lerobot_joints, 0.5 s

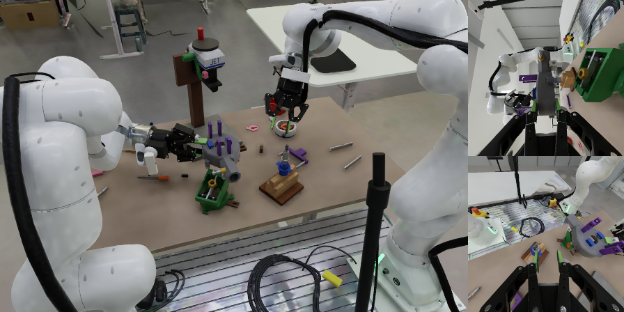R joints 0 0 16 -115 37 82 -147, 348 -129 222, -62 43 -66, 42 89 19, 43. L joints -4 17 -3 -124 -72 77 -126, 388 97 170, -48 -88 -1, 0 1 -100, 41. Camera -397 231 834, 72 -21 -66, -28 -96 0
{"right_j1.pos": -0.3, "right_j2.pos": 0.2, "right_j3.pos": 16.5, "right_j4.pos": -115.1, "right_j5.pos": 37.0, "right_j6.pos": 82.3, "right_j7.pos": -146.7, "right_grip.pos": 49, "left_j1.pos": -4.3, "left_j2.pos": 17.3, "left_j3.pos": -2.9, "left_j4.pos": -124.5, "left_j5.pos": -71.9, "left_j6.pos": 76.7, "left_j7.pos": -126.3, "left_grip.pos": 47}

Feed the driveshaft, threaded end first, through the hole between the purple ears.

{"right_j1.pos": -6.2, "right_j2.pos": 4.4, "right_j3.pos": 10.6, "right_j4.pos": -124.2, "right_j5.pos": 45.7, "right_j6.pos": 79.4, "right_j7.pos": -151.1, "right_grip.pos": 50, "left_j1.pos": -4.3, "left_j2.pos": 17.3, "left_j3.pos": -2.9, "left_j4.pos": -124.5, "left_j5.pos": -71.9, "left_j6.pos": 76.7, "left_j7.pos": -126.3, "left_grip.pos": 1}
